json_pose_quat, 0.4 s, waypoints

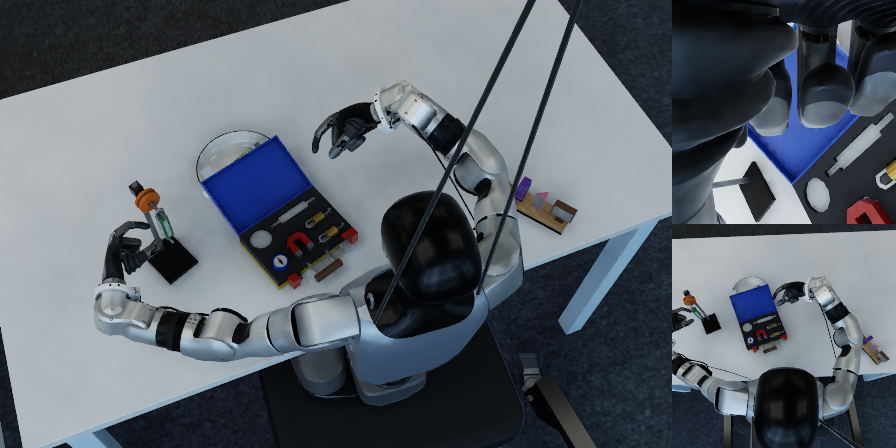R 335 39 233, -45 89 -2, 75 37 -54, 43, tips -38 67 132, -37 123 131, -32 75 77, -47 78 73, -57 80 60. L 291 366 173, 40 -92 1, 92 39 -7, 31, tips 13 75 132, 11 119 131, 14 82 77, 29 84 75, 42 84 66. Camera -418 243 1305, 49 -14 -86, -28 -96 0
{"right": {"position": [0.335, 0.039, 0.233], "rotation": [0.677, -0.529, -0.478, -0.184], "gripper": 0.043, "thumb": [-0.038, 0.067, 0.132], "index": [-0.037, 0.123, 0.131], "middle": [-0.032, 0.075, 0.077], "ring": [-0.047, 0.078, 0.073], "little": [-0.057, 0.080, 0.060]}, "left": {"position": [0.291, 0.366, 0.173], "rotation": [0.579, 0.367, 0.602, -0.411], "gripper": 0.031, "thumb": [0.013, 0.075, 0.132], "index": [0.011, 0.119, 0.131], "middle": [0.014, 0.082, 0.077], "ring": [0.029, 0.084, 0.075], "little": [0.042, 0.084, 0.066]}}

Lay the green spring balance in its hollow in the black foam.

{"right": {"position": [0.335, 0.038, 0.233], "rotation": [0.677, -0.529, -0.477, -0.185], "gripper": 0.045, "thumb": [-0.038, 0.068, 0.132]}, "left": {"position": [0.290, 0.369, 0.179], "rotation": [0.584, 0.371, 0.600, -0.401], "gripper": 0.035, "thumb": [0.013, 0.076, 0.132]}}
